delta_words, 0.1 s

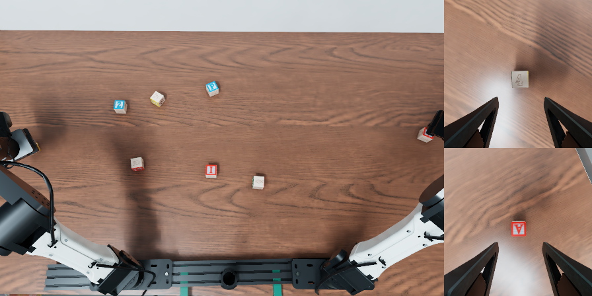R 602 803 341, 17 92 36, 89 1 -45, 63. L -549 818 295, -18 93 33, 87 -1 49, 62. Camera 892, 0 94 34, 100 0 0

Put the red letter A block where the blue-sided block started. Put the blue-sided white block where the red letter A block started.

R left 2 up 6 near 2 ccw 1 open 1 L left 1 up 12 near 2 tipaway 1 cw 1 tipleft 1 open 1
